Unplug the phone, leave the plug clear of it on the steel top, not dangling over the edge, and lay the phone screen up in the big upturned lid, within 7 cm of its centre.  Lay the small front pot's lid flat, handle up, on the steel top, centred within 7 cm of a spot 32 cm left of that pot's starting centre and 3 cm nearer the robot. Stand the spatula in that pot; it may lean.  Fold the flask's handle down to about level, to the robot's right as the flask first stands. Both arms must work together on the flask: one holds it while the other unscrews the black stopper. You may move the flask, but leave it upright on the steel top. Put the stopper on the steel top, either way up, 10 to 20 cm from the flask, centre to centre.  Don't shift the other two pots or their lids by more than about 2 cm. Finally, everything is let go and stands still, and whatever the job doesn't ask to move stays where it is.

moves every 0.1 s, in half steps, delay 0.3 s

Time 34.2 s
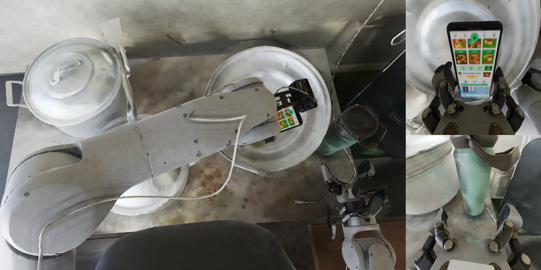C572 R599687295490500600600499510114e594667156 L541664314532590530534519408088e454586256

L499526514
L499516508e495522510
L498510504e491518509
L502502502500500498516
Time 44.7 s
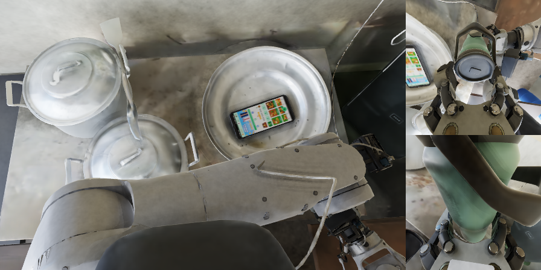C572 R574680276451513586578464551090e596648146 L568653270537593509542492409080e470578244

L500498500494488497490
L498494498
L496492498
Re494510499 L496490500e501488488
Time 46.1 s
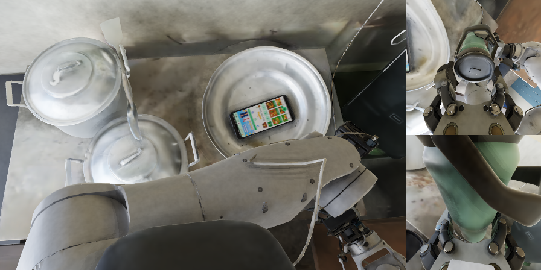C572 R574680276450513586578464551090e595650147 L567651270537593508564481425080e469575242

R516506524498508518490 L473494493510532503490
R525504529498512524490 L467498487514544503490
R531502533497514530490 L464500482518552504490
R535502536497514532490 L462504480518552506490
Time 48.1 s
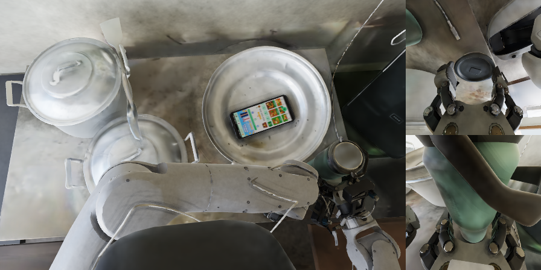C572 R585687293465501594594499535090e598665158 L553701263514599496455503411080e472608258

L504512500
R498500500500500500519 L502506498498500498517
R500500500500500500519 L502502496498500498517
R500500500500500500516 L502500498498500500514
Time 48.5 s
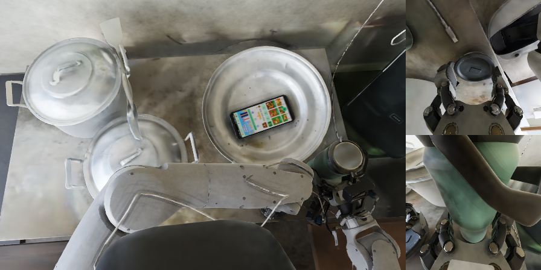C572 R585687293465501594594499535090e598665158 L553706264514599495452502412080e471617260

R502504498
R500504498
R500504498 L500500496
R500504498
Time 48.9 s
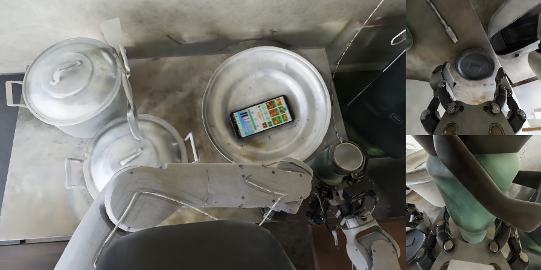C572 R585686293464500593593499536107e598665158 L553707264514599494452502412095e471618260

hold
hold
hold
hold
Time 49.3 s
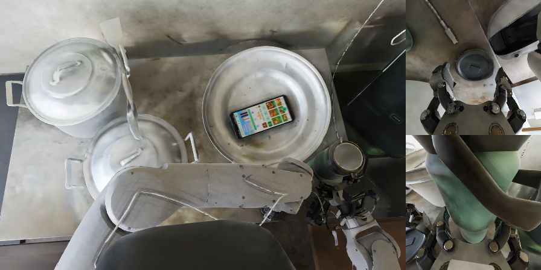C572 R585686293464500593593499536107e598665158 L553707264514599494452501412095e471618260

R500492500 L500492498
R500484498 L500484498
R502466496500500502506 L501460490500500498492
R503456494500500502506 L500442484502500498492e497432494
R503450494502500500509 L494418479500494496480e485412492
R503452492502500498506 L484406482504486496484
R503462494500500498505 L475396486501474490476
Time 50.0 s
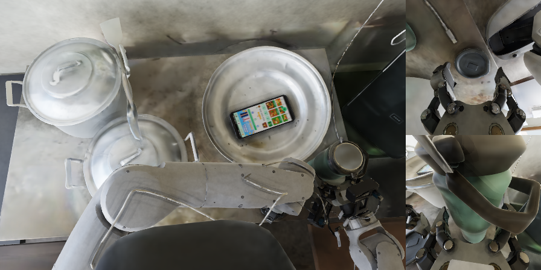C572 R585682292465501594594500535111e598663157 L554702261515599492453500412091e469614260

R500472496 L471394485497466486484
R503484490 L464396496498458482481e421408486
R505492486 L462398500498454480488e418402474
R511498473 L446406515502456484487
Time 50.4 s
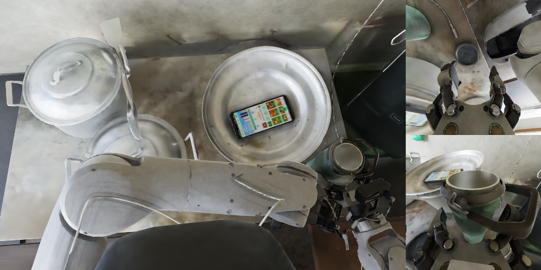C572 R586675291465501594594500535118e598660155 L551686257520598494463502407068e464601260

R516498461 L438410514502460482492
R521500454 L422420516502468482493e388438457
R521500452 L410430521502476484500e383440442
R523496452 L394438536505480486500
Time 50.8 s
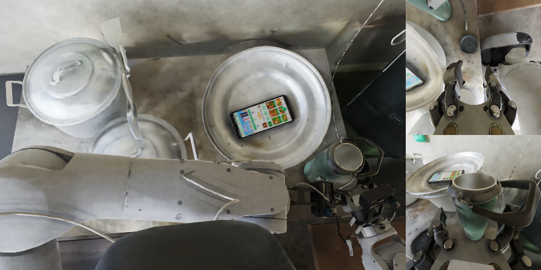C572 R587673287464500593593499536119e596657151 L541663258535594502500502400045e443583256

R523494454 L388442537505482486500
R524472462500498500495 L386444535503482486500e375488419
R525450470500496500495 L386446533503484486500e387490407
R526422480500494498488 L384446537505482488500
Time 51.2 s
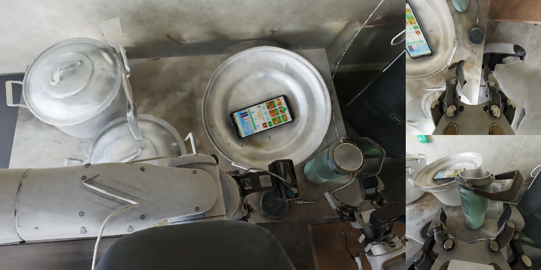C572 R590672278464500593593499536119e591651145 L523649263545589510518501402041e418575246

R523408488500492498490 L384450537503480488500
R507410511500488498484 L382460535503480490500
R495416530500488498488e542482520 L380470535503480492500e424544416
R470428561498488496481e559510538 L378482532502480496500e435550421
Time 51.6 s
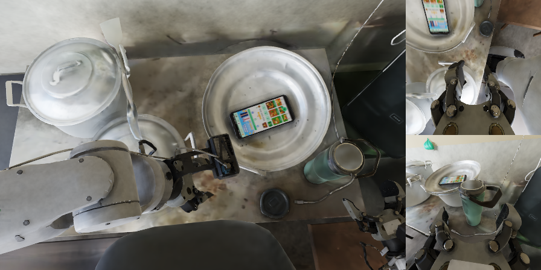C572 R596660272461499592592501539109e592643143 L499638269552584517529501404040e394577229

R452432584500490498487 L372488532502478498500
R423448593496486502484 L374490530500480498500
R409468592488484501490e589522595 L376490532500478498500
R393484588482484502488e584532611 L376492534502478498500
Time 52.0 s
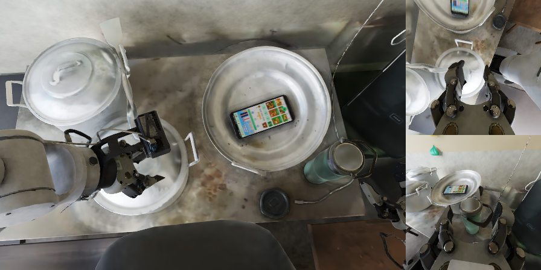C572 R594644281456501590590501544088e602639148 L474633276552582525542501409040e379588214

R389480586482484504492 L376492532502478498500
R382488581480482504489 L391492530500480498500
R382490581480484504493e563488657 L405492525500484498500
R375492564478484502491e545484655 L434494518500490498500
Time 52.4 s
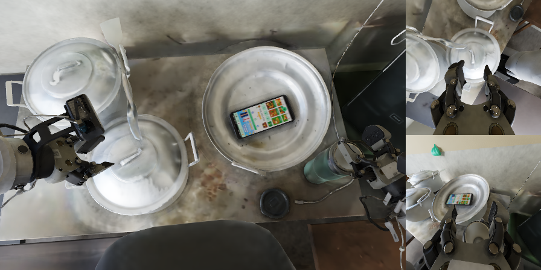C572 R578640299450510586587509549072e618641167 L448632282547582532555501417040e371601204

R371488550480482500494 L457496512502492498500
R363492529480480498493 L479498506
R360498514478480496500 L494498503
R357498508480480494494
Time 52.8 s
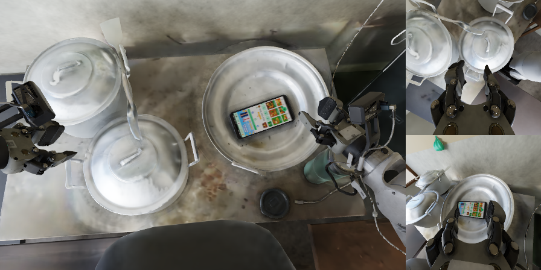C572 R556639314442523579582521554060e630636196 L431631286545582537563501422040e369608199

R359496508480480494500
R359498506483488490494
R359500508487496485495e423396629
R353504504490502481493e395390624
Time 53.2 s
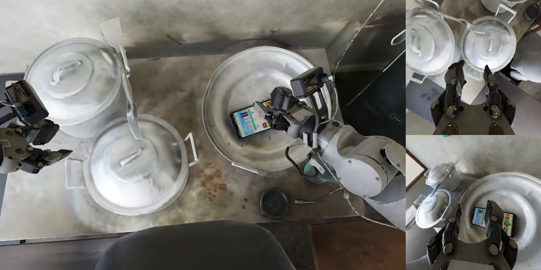C572 R529639318434536566575530559053e629623223 L429631287544581538564501423040e369609198

R361504506492510475495
R355506502495510473493
R351506500494510475495
R351508500492510475492e315426560
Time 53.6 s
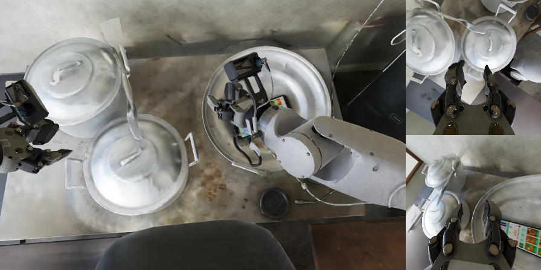C572 R503640321440550563580529553046e612605247 L429631287544581538564501423040e369609199

R353508500494510475495e304430531
R365502505498512476493 Le502490496
R369506503496512478495 Le502488496
R400504500496508483500e354472474
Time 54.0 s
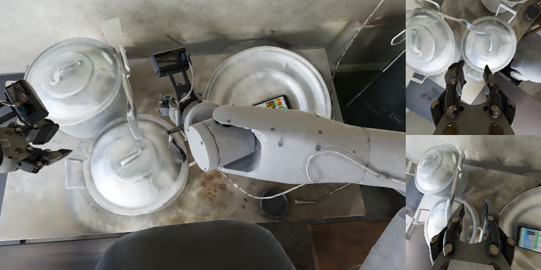C572 R476643322457563564589518542037e580591263 L429631287544581538564501423040e369608198

R430502499499504490500e395474464
R471496505503504494500
R490496501
hold
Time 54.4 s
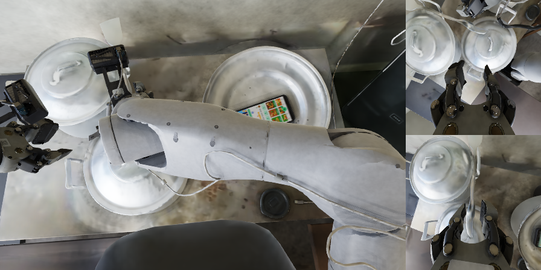C572 R454644323471571564593507535032e549585263 L429630287544581538564501423040e369607198

hold
hold
hold
R499510506
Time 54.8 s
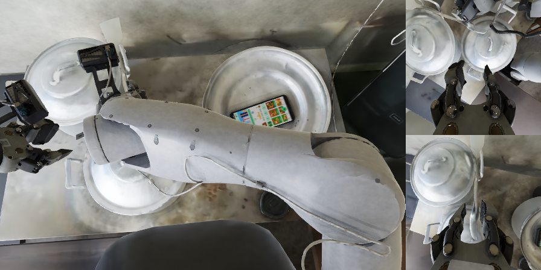C572 R451644323472571565594506534032e544583260 L429631287544581538564501423040e369607198

R497518510
R494538520
R489550527e470510497
R489556527e464510495
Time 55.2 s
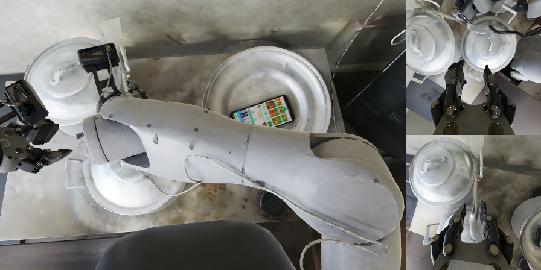C572 R451645324473571565594505533032e543584260 L429631287544581538564501423040e369607198

R493546529
R492538523
R492534519
R493520513
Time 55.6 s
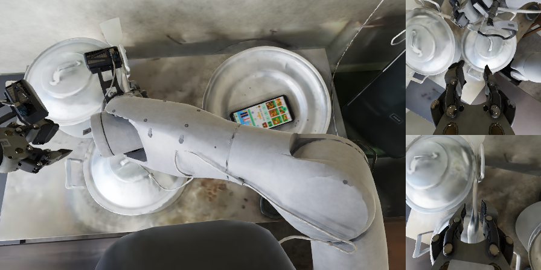C572 R450654329472571565594506534032e539586261 L429631287544581538564501423040e369607198

R495514508
R498506504502500500468e491496493
R498502502502500500468e493494493
R500498502502498498482
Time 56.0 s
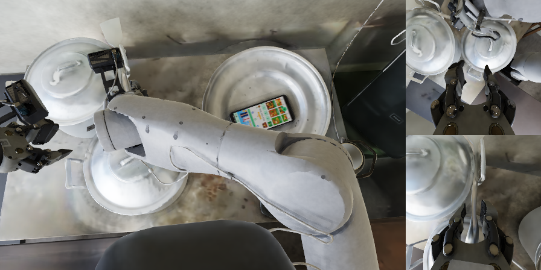C572 R449659332473571565594505533032e536590262 L429631287544581538564501423040e369607198

R498498500500498500489
R498498500500500500489
R498498500500500500489
R500488500
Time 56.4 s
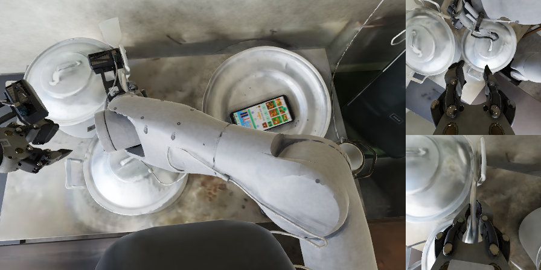C572 R448660333473571565594505534012e535590262 L429631287544581538564501423040e369607198

R500476500502500500490
R498448500506500503490
R500430500508500503490 Le502488496
R504420498508500503490 Le502488496
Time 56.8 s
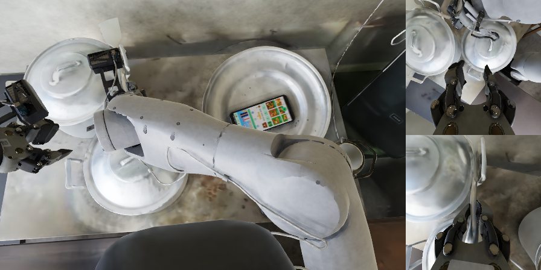C572 R448659332473571565594505534012e535589261 L429631287544581538564501423040e369607198

R508418497506498503490
R533430487504494502490
R558444480502490502490
R593466469498484500490e606442468 L506506499495502506500
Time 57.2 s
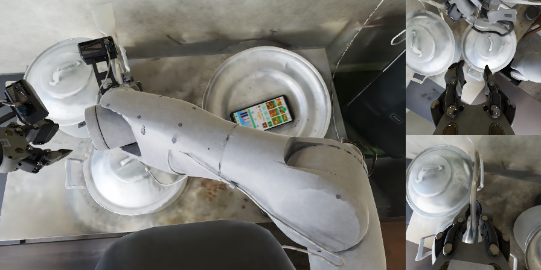C572 R449646332472568568594505534012e538583258 L429630287544581538564501423040e369606197

R615478459496480500490e628446462 L516508500493502509500
R631486459496480500490 L532518499486506519500
R629486458496480502490 L542528498479508526500
R629488456494480501490 L554538499477510532500
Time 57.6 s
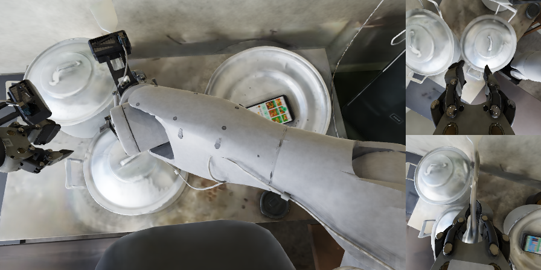C572 R461638326464568564590505544012e553573253 L430631287543583536563501423040e370602199

R627486456494480501490 L564544502475510534500e588378571
R627484458496482502490 L566552502479508530500e592398569
R625484456496482502490 L556556503483506527500
R619486457496482502490 L546552500488504515495
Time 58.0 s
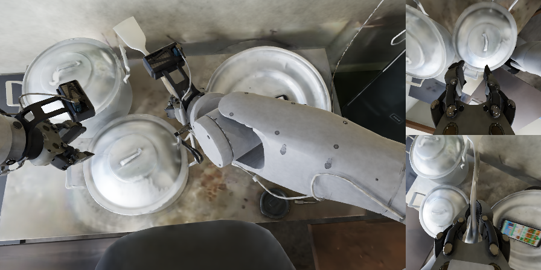C572 R486636316455571554581507559012e581569243 L441637287529593522558501419040e379585208

R612486463496482504490e610566440 L540544502495502508495
R581488474496488504490e580560460 L524532500
R552490485498494504490 L514522499
R523494492 L506510501
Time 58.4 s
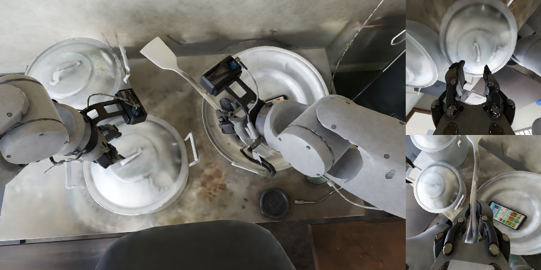C572 R510635306448573544571508570012e604575231 L453647287516598511555501416038e393572221

R508498499 L500504500
hold
L496500502
L496500502
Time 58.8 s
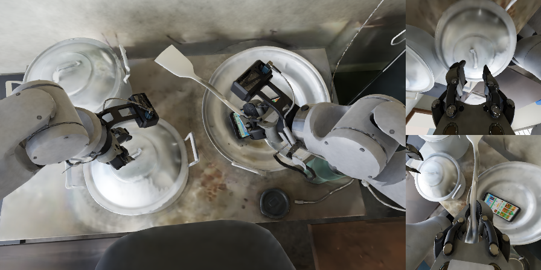C572 R520633303445573541567510573012e614583225 L456651287515598510554501416036e396571224

hold
hold
hold
hold
L502510500
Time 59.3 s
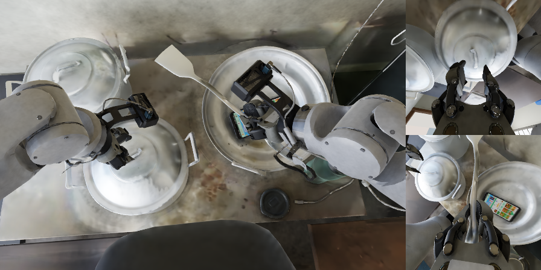C572 R520633303445573541567510573012e614583225 L456651287514598510555501416036e396571224

L504522500
L504538498
L506550499
L504544498
L500534496
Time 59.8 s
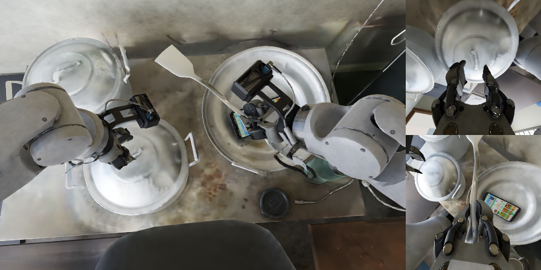C572 R520633303445573541567510573012e614583225 L456653288514598511554502416036e396572224

L500522498
L500516498
L500510498498500500464
L498506498498500500464
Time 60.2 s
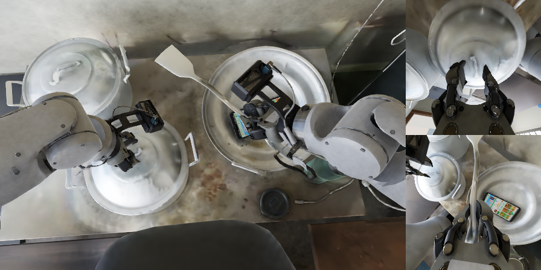C572 R520633303445573541567510573012e614583225 L457660288514598511554502416036e397573227

L500504498500500500478
L500502500500500500490
L498502498500500500491
L498502498500500500491
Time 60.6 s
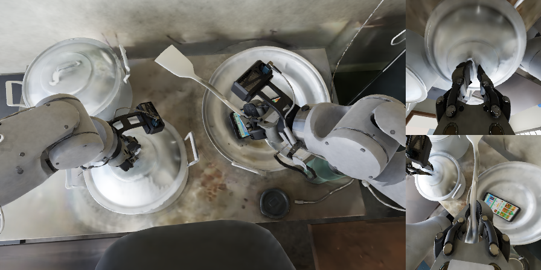C572 R520633303445573541567510573012e614583225 L457662288515598511554501416010e397573228

L500498498
L500494500
L500482498
L502472496
L506468501
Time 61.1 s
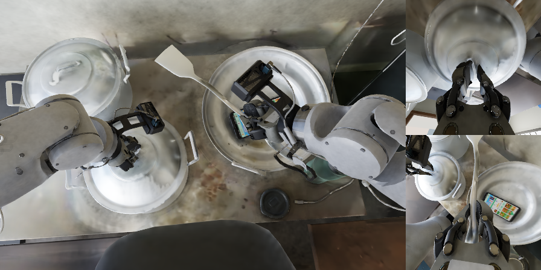C572 R520633303445573541567510573012e614583225 L457662288515598511554501416010e397573228

L506472501
L504482502
L502490502
L502494502
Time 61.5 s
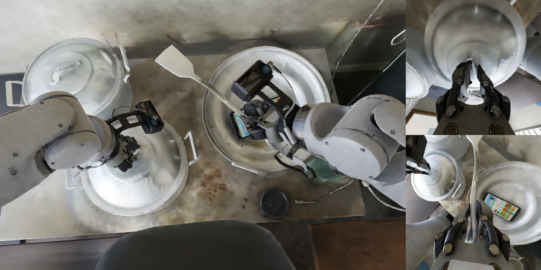C572 R520633303445573541567510573012e614583225 L457658287514599510554501416010e397572226

L502494502
L502496502
L502496502
L502496502
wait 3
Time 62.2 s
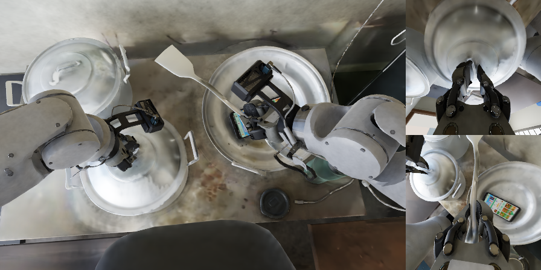C572 R520633303445573541567510573012e614583225 L457657287514598510554501416010e397572226

hold
L501492494
L499482488
L492468477
L485458470
R493500485498498498490 L459454464
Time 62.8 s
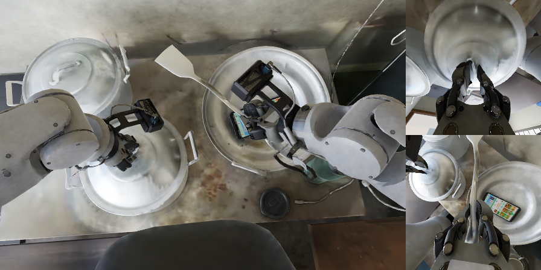C572 R520633303445573541567510573012e614583225 L458655286514598511554501416010e396572224

R487502473 L437456462
R471502445497494494490 L409468467
R461502424495492489490 L390480473
R449504401495488485490 L379492480
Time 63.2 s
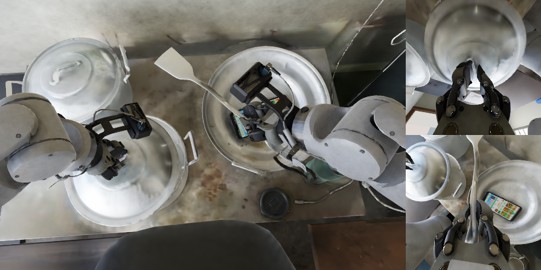C572 R520633302445573540567510574012e614583225 L453648281514598510554501416010e392572218

R443506386494486483490 L379498484498496498491e456554437
R441508382494486481490 L378502490e467552443
R441508386494486481490 L374504492
R444522416492482479490e438456516 L376508492
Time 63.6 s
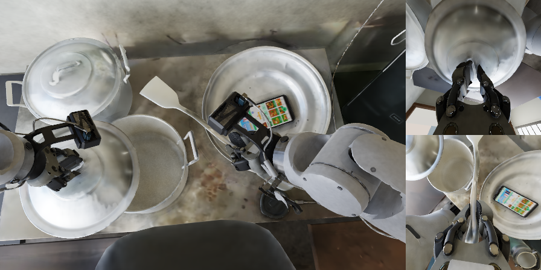C572 R511635284449579533563509577012e610578222 L429643274514599510553501415010e378584203

R449536447490480475490e424458537 L370506491500494500491
R453560487484482474490 L374512492500492500491
R454576518485480472490 L380516492500492500491
R458588534485486472490 L406540493e497508486
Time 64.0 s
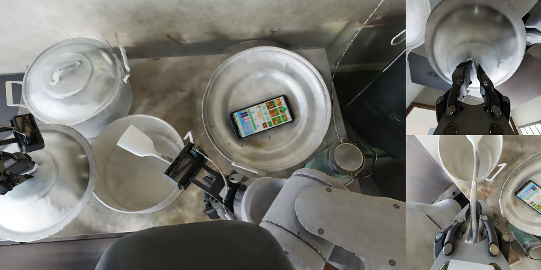C572 R499638264457587523555506583012e599569223 L403644273515598510553500415010e375590192

R460592538484490474490 L428562493e493520491
R465586527488494479490 L463592492
R468578517491498485490 L486610497
R477562510495500489490 L510618499
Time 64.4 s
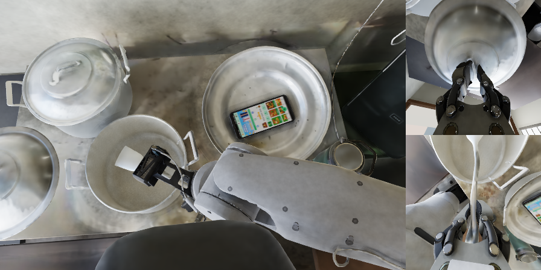C572 R491652268471595509546505589012e580565236 L381650272514598511556501417010e374592188

R483552508497500494490 L516616500e489538507
R489536505 L522608500e491530511
R494528501 L524604498
R496518502 L524588498
